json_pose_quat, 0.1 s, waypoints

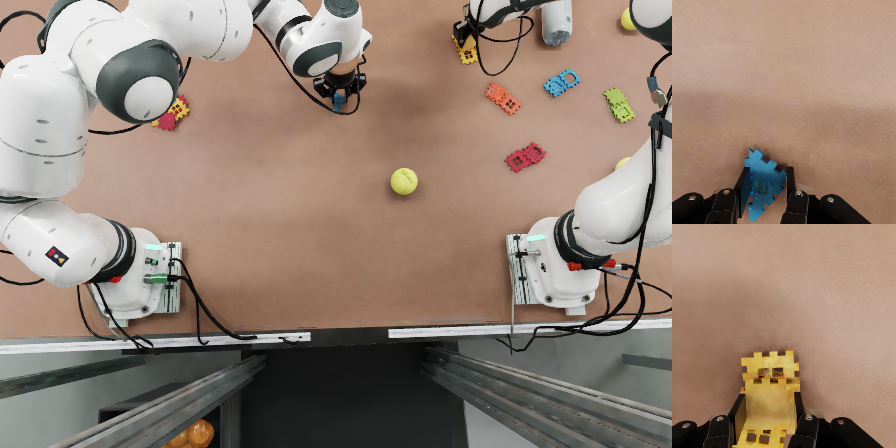R 592 -371 23, 0 1 -100, 44 -90 -1, 44. L 422 -2 17, 0 1 -100, 9 -100 -1, 33. Camera -168 23 1052, 22 -1 -97, -3 -100 0
{"right": {"position": [0.592, -0.371, 0.023], "rotation": [0.004, -0.974, -0.226, -0.001], "gripper": 0.044}, "left": {"position": [0.422, -0.002, 0.017], "rotation": [0.004, -0.999, -0.045, 0.002], "gripper": 0.033}}

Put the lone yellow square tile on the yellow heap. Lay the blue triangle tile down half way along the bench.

{"right": {"position": [0.591, -0.372, 0.022], "rotation": [-0.001, -0.975, -0.223, 0.002], "gripper": 0.004}, "left": {"position": [0.423, -0.002, 0.016], "rotation": [0.002, -0.999, -0.045, 0.001], "gripper": 0.000}}
